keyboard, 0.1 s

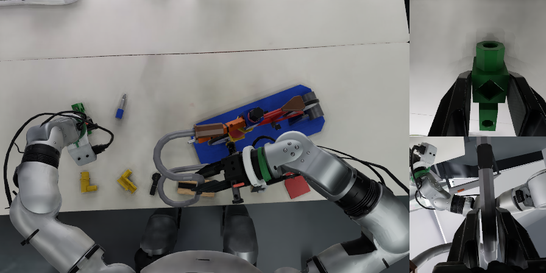R -21 597 8, -89 37 -25, 17 -25 -95, 12. L -314 840 159, -10 95 30, -95 0 -32, 26. Camera 862, -1 99 15, 100 1 0

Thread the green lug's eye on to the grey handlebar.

R> a7 r6 w4 i1 e1 j1 x12 L> x26
